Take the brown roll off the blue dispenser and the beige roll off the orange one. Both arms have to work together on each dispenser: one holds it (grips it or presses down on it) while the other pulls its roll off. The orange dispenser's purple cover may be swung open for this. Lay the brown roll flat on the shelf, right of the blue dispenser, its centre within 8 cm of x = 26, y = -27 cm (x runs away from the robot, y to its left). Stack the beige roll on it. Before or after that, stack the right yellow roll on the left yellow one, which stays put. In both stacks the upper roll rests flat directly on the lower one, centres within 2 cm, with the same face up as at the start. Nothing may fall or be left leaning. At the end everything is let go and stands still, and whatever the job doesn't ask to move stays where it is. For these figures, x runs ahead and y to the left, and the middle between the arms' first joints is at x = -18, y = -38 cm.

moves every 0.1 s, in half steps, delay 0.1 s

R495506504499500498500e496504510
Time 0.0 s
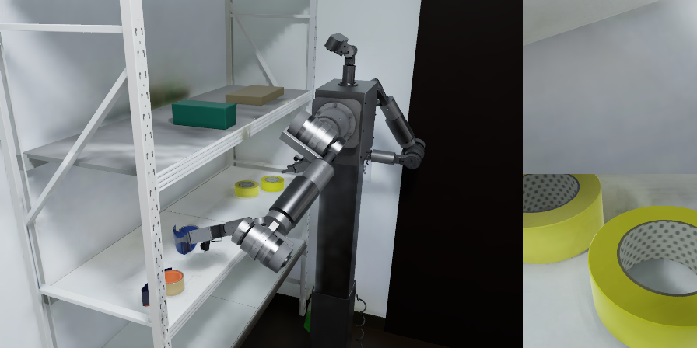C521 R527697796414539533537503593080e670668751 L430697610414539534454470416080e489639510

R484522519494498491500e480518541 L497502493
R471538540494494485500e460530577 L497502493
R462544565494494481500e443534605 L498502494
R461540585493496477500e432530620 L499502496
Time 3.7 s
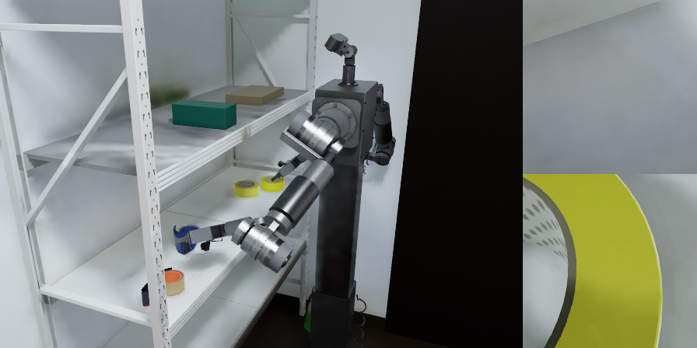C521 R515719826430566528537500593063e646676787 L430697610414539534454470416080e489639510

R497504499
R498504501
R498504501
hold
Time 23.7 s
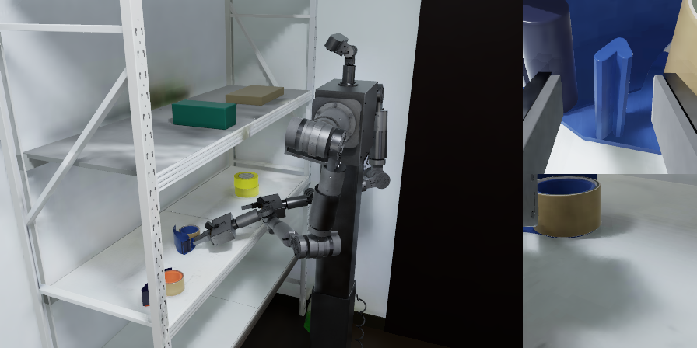C521 R478707689402514486486499599080e629684726 L431721651409540495494499600029e532687581

R497500499 L496502500e480498493
L494500500
L496502500
R498500501 L496502500
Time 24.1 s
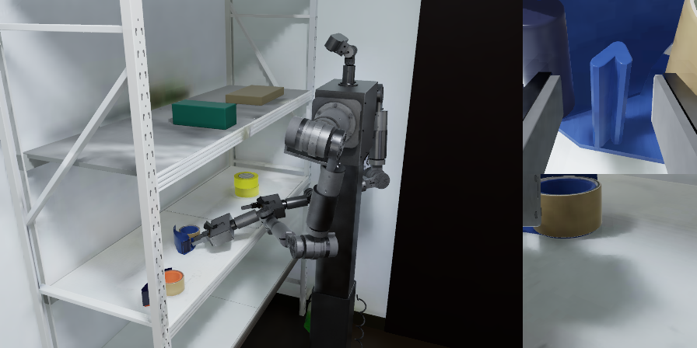C521 R478707689402514486486499599080e628684726 L430721651409541495494499600029e530687580

L496502500
L496502500
R497500499 L496502500
L496502500
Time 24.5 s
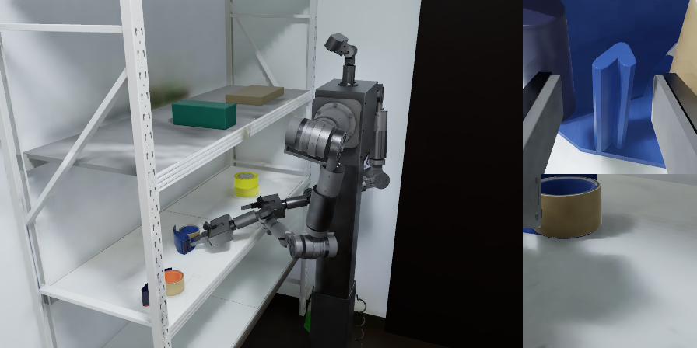C521 R478707689402514486486499599080e628684726 L430722651409540495494499600029e529687580

L496504500e485498495
R498502501 L496502500e484498493
L496498500
hold
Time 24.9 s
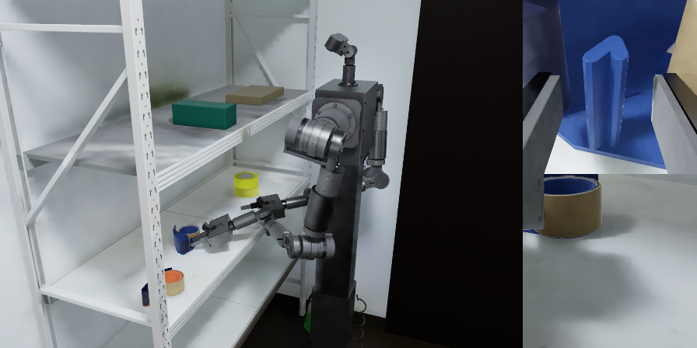C521 R477707689402514486486499599080e628684726 L429722651409541495494499600029e527687580

hold
hold
L500500500500500500472
L499500498500500500472
L499500498500500500489
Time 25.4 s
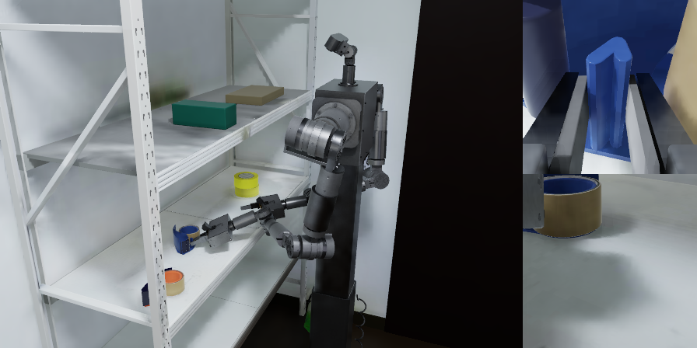C521 R477707689402514486485499599080e628684726 L429722651409541495494499600012e527687580

L500502500500500500490
L500502500500500500490
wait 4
L500488500
L500476500
L500470500
L501470502
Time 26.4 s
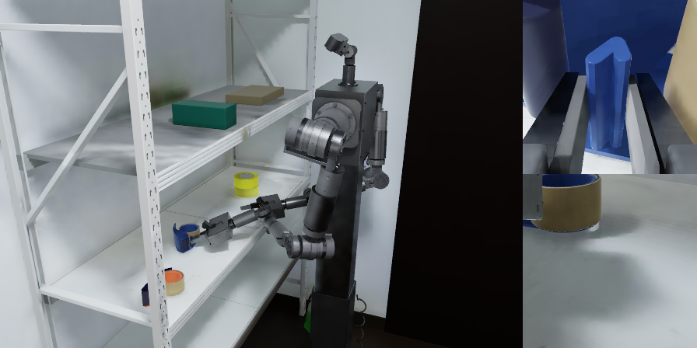C521 R477707689402514486486499599080e628684726 L429719651409541495495499600012e527687580

L501470502
L500472500
L498484501
L498496501
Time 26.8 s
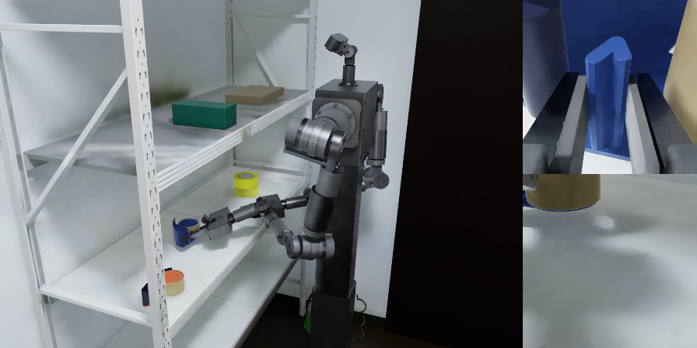C521 R477707689402514486486499599080e628684726 L429714651409541495495499600012e527687580

hold
hold
L497496508500506500490e495500493
L487486527501518504490e480498478
L478476548502530510490e459494458
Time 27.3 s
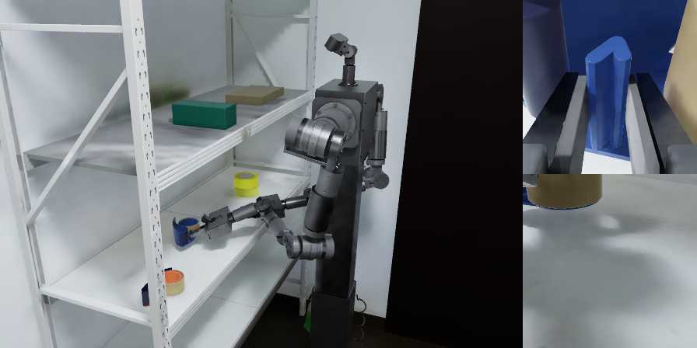C521 R477707689402514486486499599080e628684726 L428713653408540501500498600012e524686577

L479470567503544512490e441488440
L492470577501556513490e430480423
L512476577498562512490e424472412
L536492567497566508490e421462407
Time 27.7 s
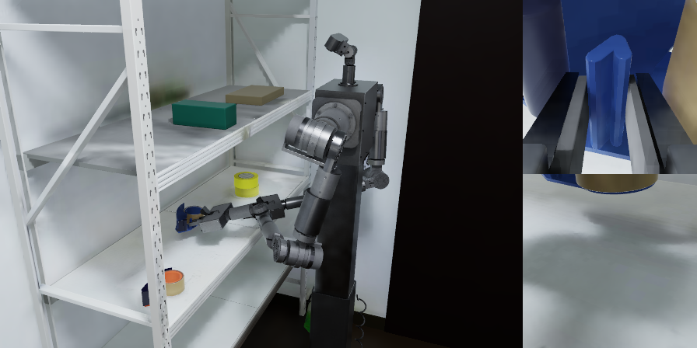C521 R477707689402514486486499599080e628684726 L428708671413533537538497592012e513683564

L559504550493566503490e425454405
L573518527491560499490e434448410
L578526507490554496490e444448419
L574530492489544494490e457452431
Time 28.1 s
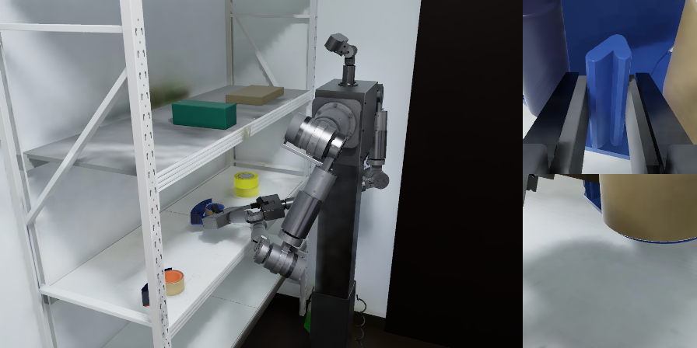C521 R477707689402514486486499599080e628684726 L444711680439536571576500565012e500674547

L558524483493532494490e470460447
L535514486496518495490e482474466
L509506490497506499490e492488486
hold
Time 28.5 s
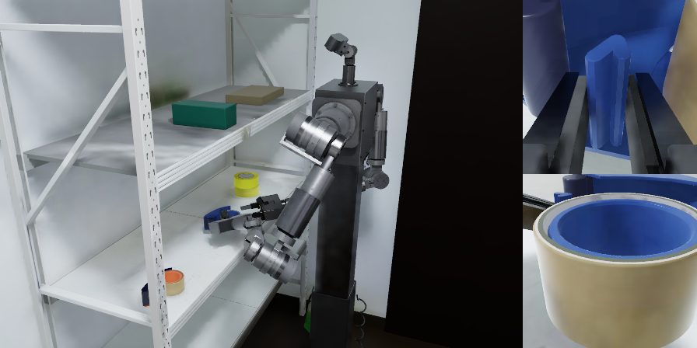C521 R477707689402514486486499599080e628684726 L453715677452541578585499553012e495668539

hold
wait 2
R494506500
R489510500
R487510499
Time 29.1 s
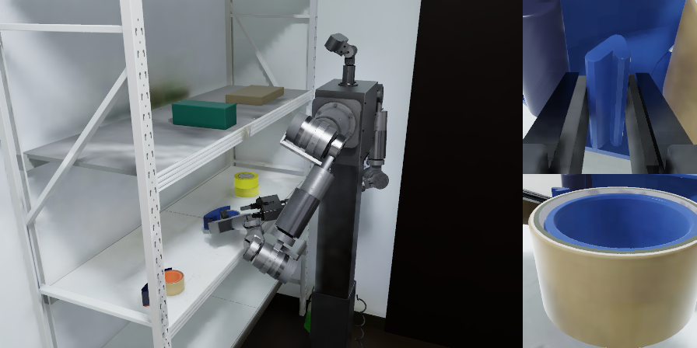C521 R476708689402514486485499599080e627684726 L453715677452541578585499553012e494668538

R487510499
R487510501
R489508500
R489506500
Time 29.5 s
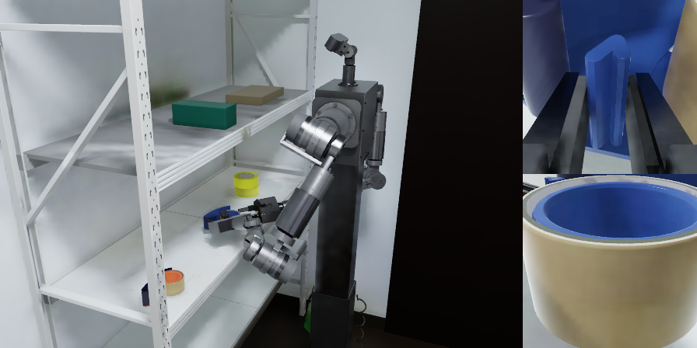C521 R474710689402514486485499599080e624684726 L453715677452541578585499553012e494668538

R491506499
R492506501
R492506501
R494504500
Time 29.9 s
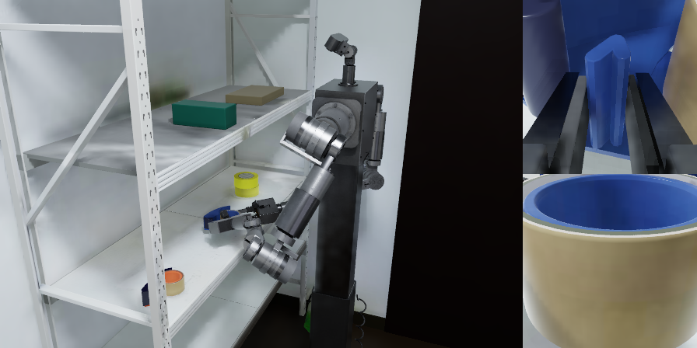C521 R472712689402514486485499599080e622685726 L453714677452541578585499553012e494668538

R493500499
R493500499
R494500500
R494502500
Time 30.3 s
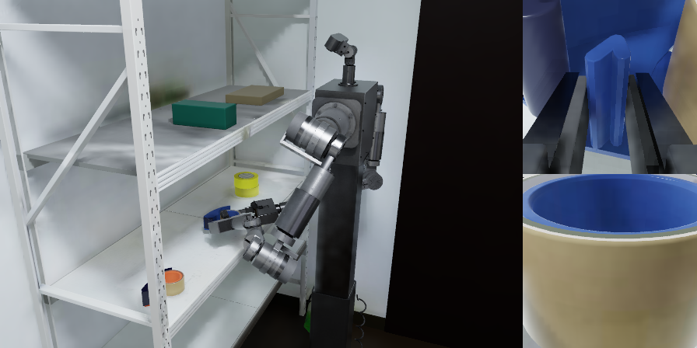C521 R471712689402514486485499599080e621685726 L453714677452541578585499553012e494668538

R496502500
R496500500
R496500500
R494500500
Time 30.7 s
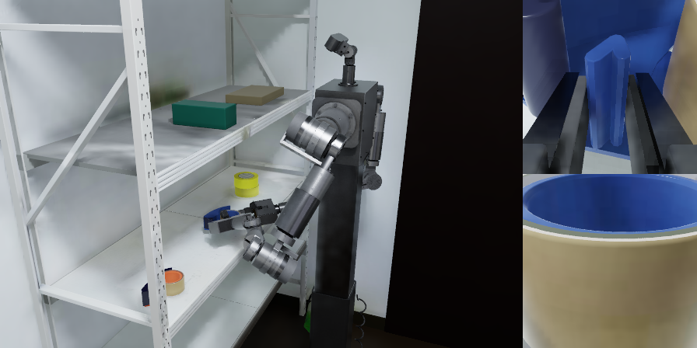C521 R470712689402514486485499599080e620685726 L453714677452541578585499553012e494668538

R494500500
R494500500
R495500498
R496500500
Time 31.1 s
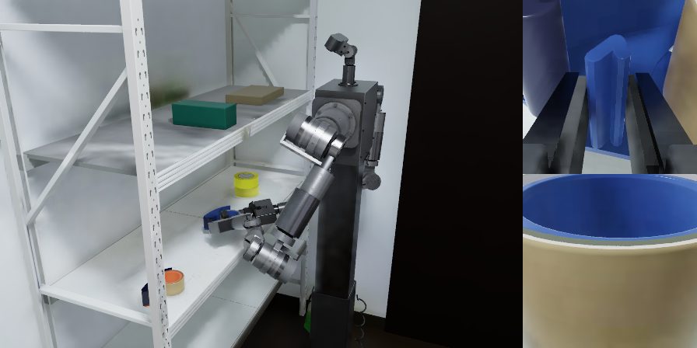C521 R469712689402514486485499599080e619685726 L453714677452541578585499553012e494668538

R496500500
R496500500
hold
hold
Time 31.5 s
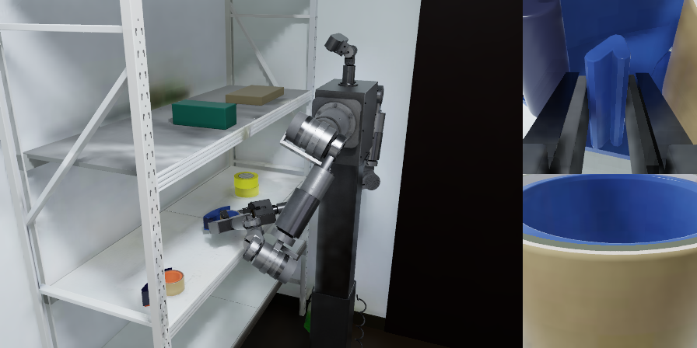C521 R468713689402514486485499599080e618685726 L453715677452541578585499553012e494668538

hold
hold
R500500500500500500493
R500500500500500500493
R500498500500500500485
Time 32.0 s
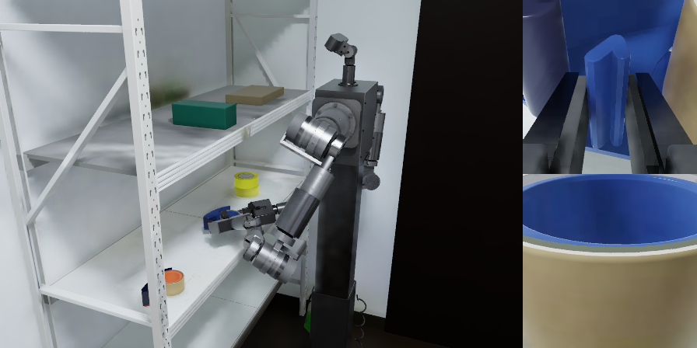C521 R468713689402514486486499599079e618685726 L453715677452541578585499553012e494668538

R500500500500500500493
R500500500500500500493
R500500500500500500493
hold
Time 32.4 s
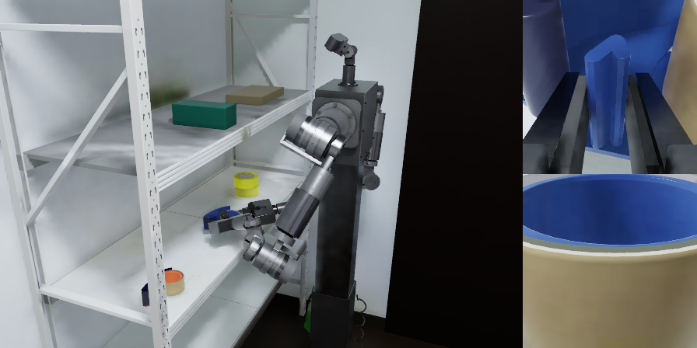C521 R468713689402514486486499599079e618685726 L453715677452541578585499553012e494668538

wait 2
R500488500
R500476500
R500470500
R500470500
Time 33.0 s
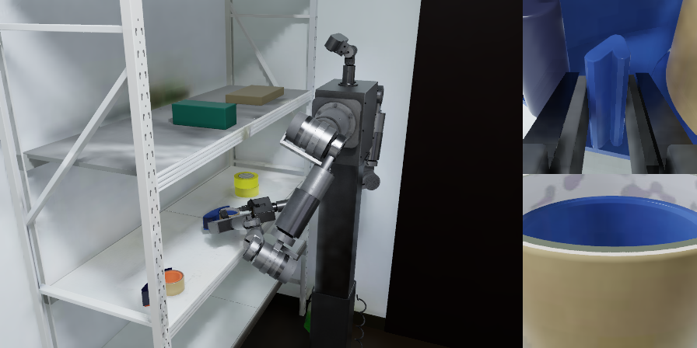C521 R468708689402514486486499599079e618685726 L452714677452541578585499553012e494668538

R500470500
R500470500
R500478500
R500478500
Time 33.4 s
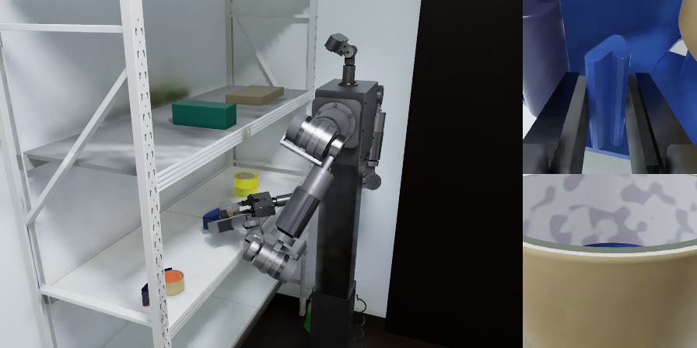C521 R468703689402514486486499599079e619685725 L452714677452541578585499553012e494668538

R500474500
R500470500
R500470500
R500470500
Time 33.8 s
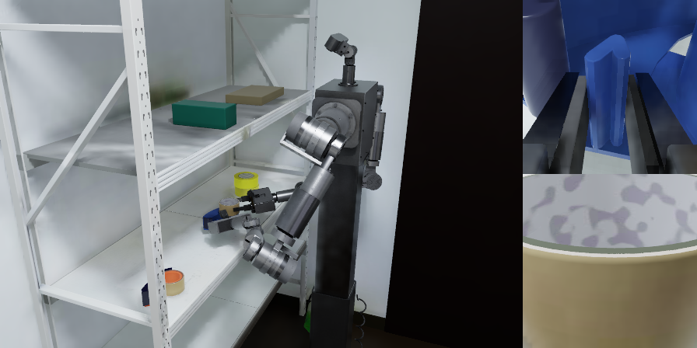C521 R468697689402514486486499599079e620684724 L452714677452541578585499553012e494668538

R500470500
R500478500
R500490500
hold
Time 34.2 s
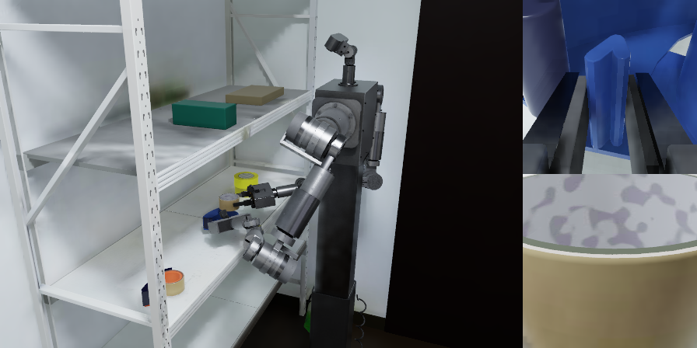C521 R468693689402514486486499599079e620684723 L452714677452541578585499553012e494668538

hold
hold
L499498498501496502490e508506503
L497490493501482502490e530522510
L496484480503466501490e558540520
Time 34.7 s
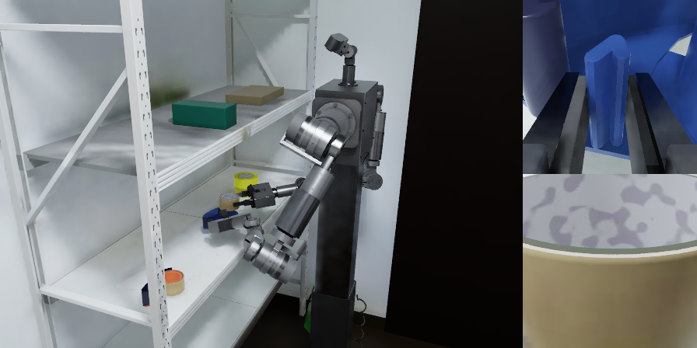C521 R468693689402514486486499599079e620684723 L451713676447540575582501557012e498670540

L501482465504456500490e581548524
L505490448501454497490e589546522
L509496442500460494490e581536519
L511500457500472494490e556522512
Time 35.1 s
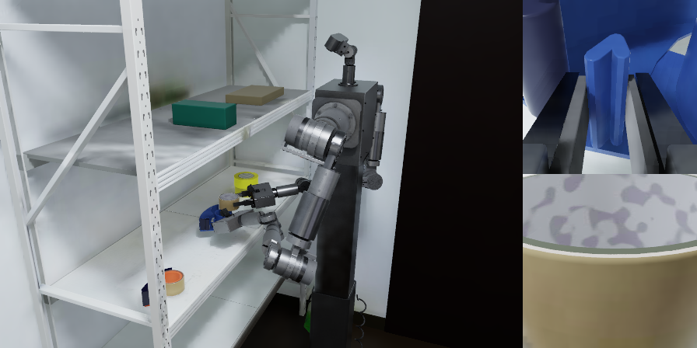C521 R468693689402514486486499599079e620684723 L450710666427540555560500580012e510677543

L508502482501488497490e526510507
L504500499
hold
hold
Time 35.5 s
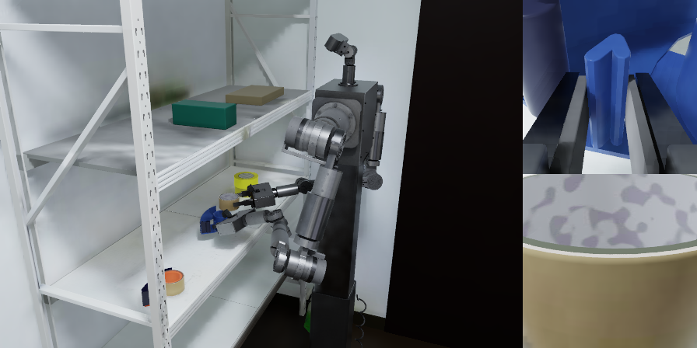C521 R468693689402514486486499599079e620684723 L451710664424540551556499583012e515680545

hold
L481500495501490502490e504506516
L438500486501470504490e515520554
L403500474501448504490e527532599
L403504462503432501490e537534634
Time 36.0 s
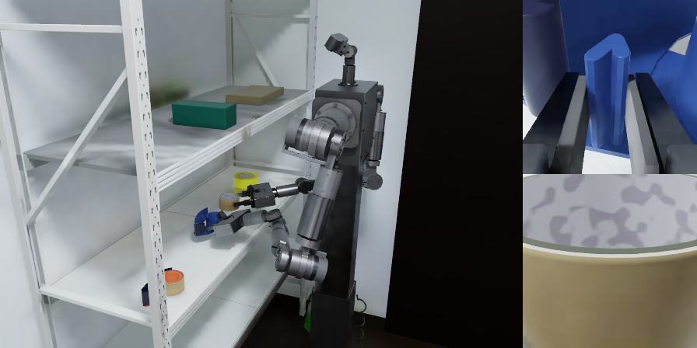C521 R468693689402514486486499599079e620684723 L439711659414539534537500593012e519683555

L431514457504430499490e542526642
L467518466502442495490e540514626
L493516481501464493490e528506586
L502506499501486497490e511500539
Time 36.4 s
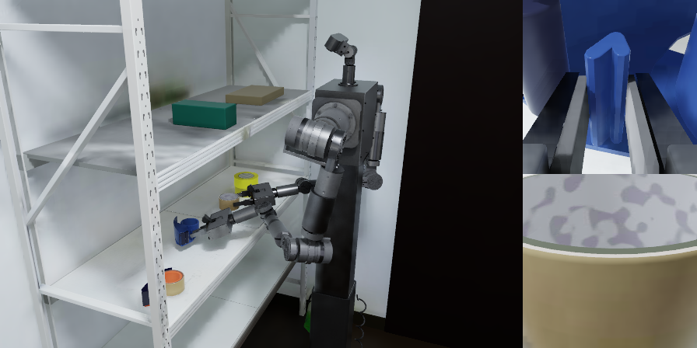C521 R468693689402514486486499599079e620684723 L429714651409541497496499600012e525687576

hold
hold
hold
hold
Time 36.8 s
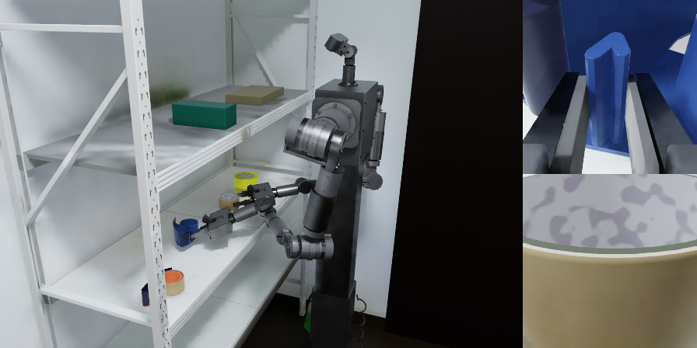C521 R468693689402514486486499599079e620684723 L429714651409541496495499600012e526687580

R498528501e495502504
R497590499e489504509
R502636495e481506512
R507614495e483504507
R505554496e493502503
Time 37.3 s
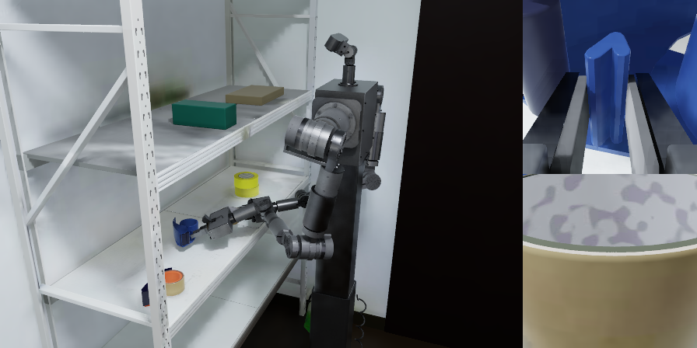C521 R469715688402514486485499599079e618685725 L429714651409541496495499600012e526687580

R500512500
hold
hold
hold
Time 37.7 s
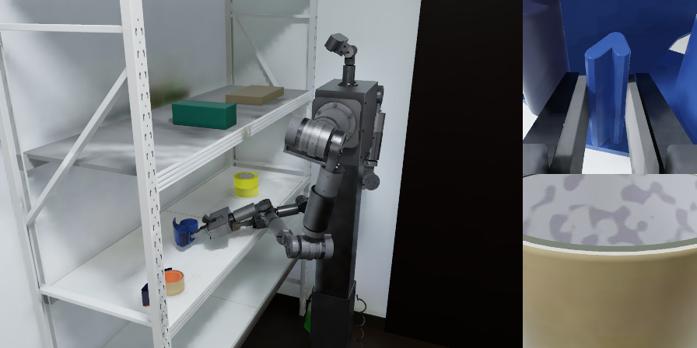C521 R469716688402515486486500599079e617685725 L429714651409541496495499600012e526687580

R500504500 L500506500
R500506500 L500512500
R499508498 L500514500
R497508499 L500512500
R498506501 L500510500
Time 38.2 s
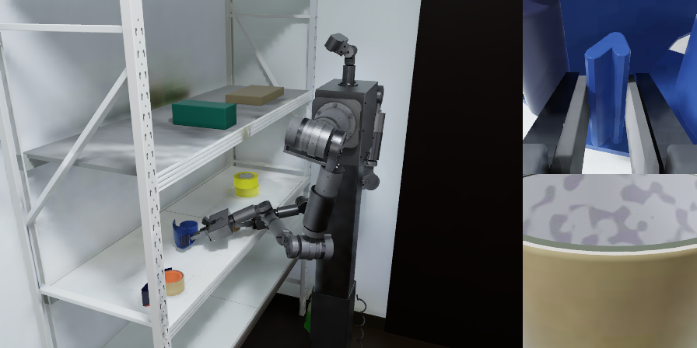C521 R469717688402514486486500599079e617685725 L429716651409541495494499600012e526687580

R500504500 L500510500
R500504500 L499510498
R500506500 L500508500
R500506500 L500508500
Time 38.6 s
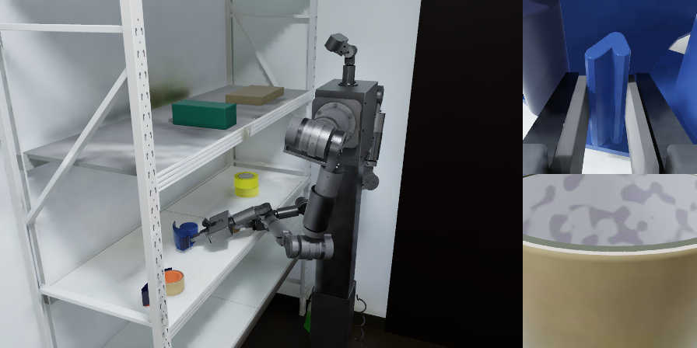C521 R469718688402514486486499599079e617685725 L429718651409541495494499600012e526687580

L500506500
R498502501 L500506500
R497502499 L502506499
R500502500 L502506499
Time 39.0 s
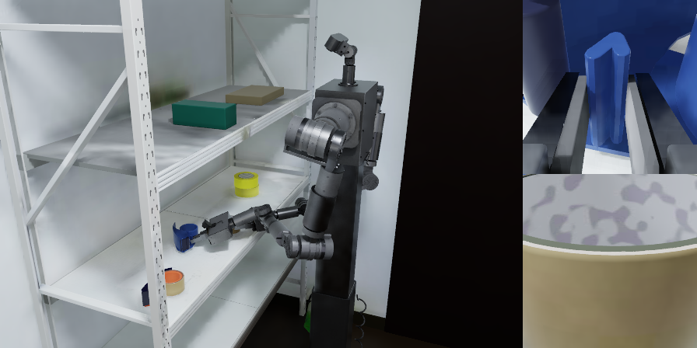C521 R468719688402514486486499599079e616685725 L429720651409541495494499600012e526687579

R500504500 L500504500e490498496
R500504500 L500504500e488498496
R500502500 L498504501
R500502500 L500504500
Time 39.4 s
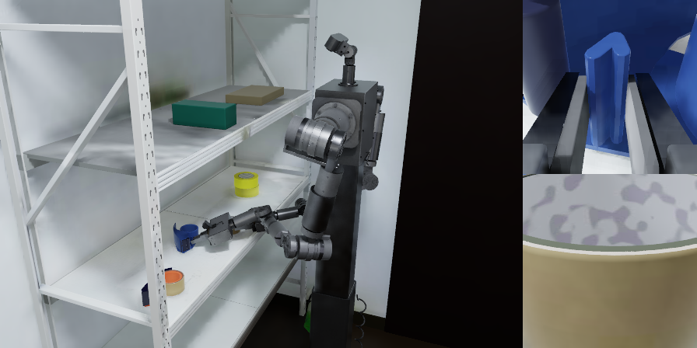C521 R468719688402514486485499599079e616685725 L429721651409541495495499600012e525687579

R498504501 L499504498
L500506500
R500502500 L500506500
R500502500 L500504500
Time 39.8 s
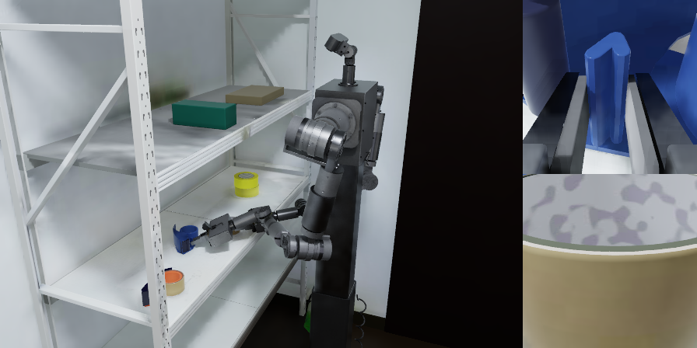C521 R468720688402514486486499599079e616685726 L429722651409541495494499600012e525687579

hold
hold
hold
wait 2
R500500500500500500514 L500502500500500500524
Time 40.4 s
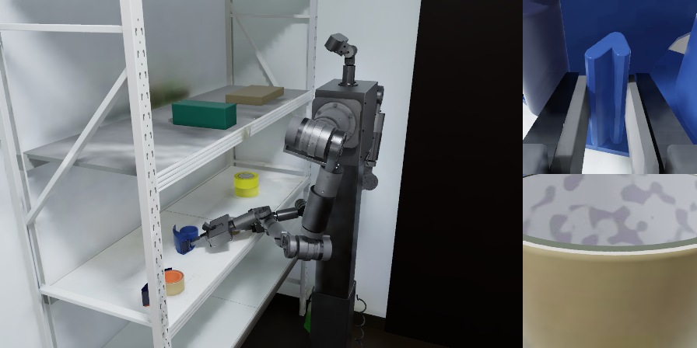C521 R468720688402514486485499599079e616685726 L429722651409541495494499600012e525687579

L500502500500500500524
L500500500500500500513
hold
hold
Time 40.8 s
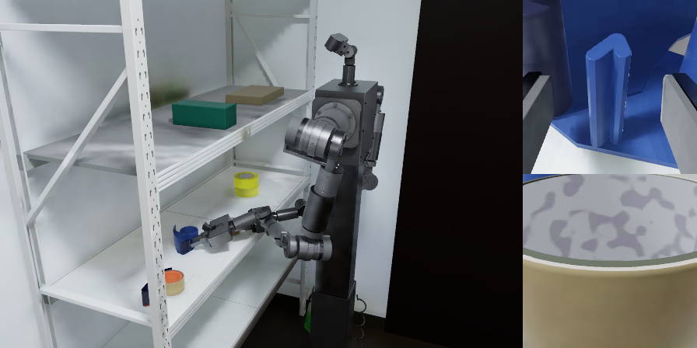C521 R468720688402514486486499599081e616685726 L429722651409541495494499600035e525687579

hold
R509492501 L506496500
R516484502 L513494501
R520480503 L518492501
R523484504 L518492501
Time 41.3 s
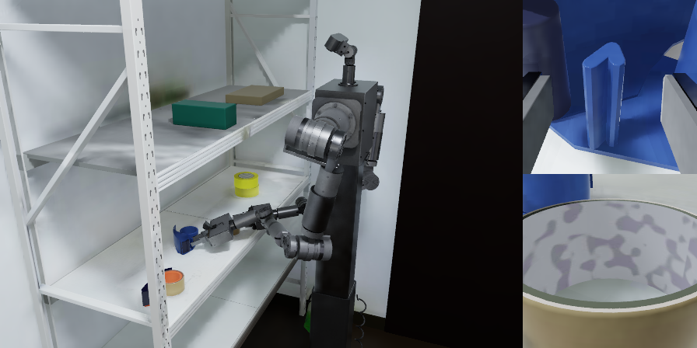C521 R469717689402513486486500599081e617685726 L430721651409540495494499600035e525687579

R523482504 L518492501
R523482504 L518494501
R518488501 L513496501
R513484501 L509492501
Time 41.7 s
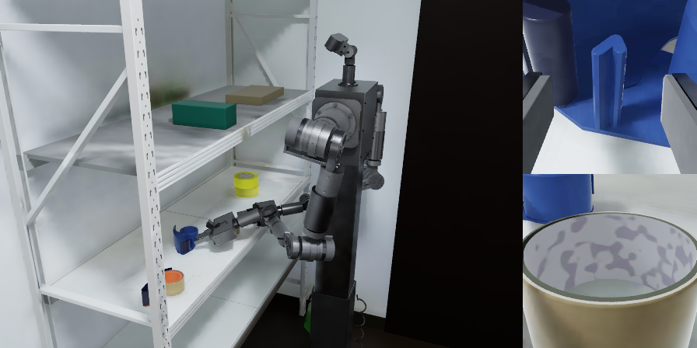C521 R474713689402513486486500599081e623684726 L434719651409540495494499600035e527687578

R512478502 L509486501
R512474502 L509486501
R511474500 L509486501
R511474500 L509486501
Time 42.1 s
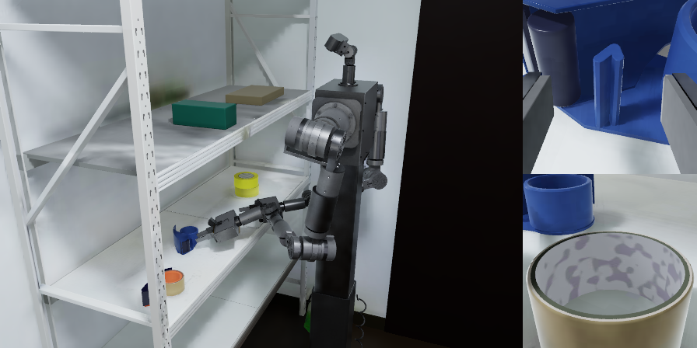C521 R476708690402514486486500599081e626684726 L435716651409540495494499600035e528687578

R512474502 L510486503
R512476502 L510486503
R511476500 L507486501
R511476500 L504484500
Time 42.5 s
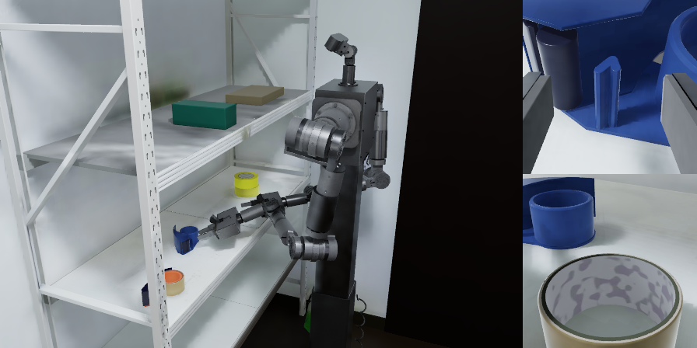C521 R478703690402514486486500599081e629683725 L437713651409540495494499600035e529687578

R512474502 L504482500e490500497
R512474502 L504484500e490498497
R511474500 L503482501
R511474500 L502482499
